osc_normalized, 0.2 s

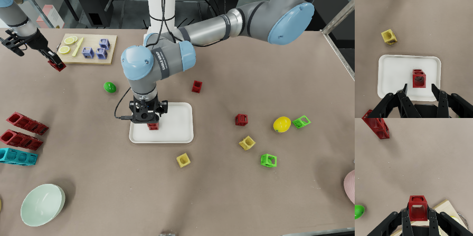R 208 -544 97, 0 -1 -100, -59 -81 1, 45. L 528 -58 123, -1 0 -100, -1 -100 0, 72. Camera 804 10 700, -41 7 -91, 5 100 5

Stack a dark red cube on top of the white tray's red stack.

[0.020, 0.032, 0.025, 0.000, 0.000, 0.000, 0.88, -0.013, 0.013, 0.022, 0.000, 0.000, 0.000, -0.64]
